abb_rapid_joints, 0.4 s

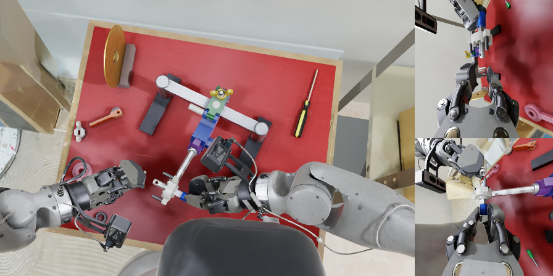R joints -23 -42 -3 -118 11 -4 26, 242 67 173, -11 89 -44, 69 -25 -68, 18. L joints -51 -27 106 -131 102 36 4, 263 178 171, 45 -77 -45, -49 20 -85, 18. Camera 179 26 1255, 16 2 -99, 13 -99 0
T_ROB_R: MoveAbsJ [-22.6,-41.8,-3.0,-118.0,11.4,-4.4,26.3], vmax, fine, tool0;
T_ROB_R: g_MoveTo 17.8;
T_ROB_L: MoveAbsJ [-50.6,-27.2,105.7,-131.1,102.4,36.4,3.7], vmax, fine, tool0;
T_ROB_L: g_MoveTo 18.5;

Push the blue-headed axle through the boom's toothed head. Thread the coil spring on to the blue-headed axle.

T_ROB_R: MoveAbsJ [-22.6,-44.3,-2.8,-116.6,11.8,-3.2,26.4], vmax, fine, tool0;
T_ROB_R: g_MoveTo 0.0;
T_ROB_L: g_MoveTo 0.0;
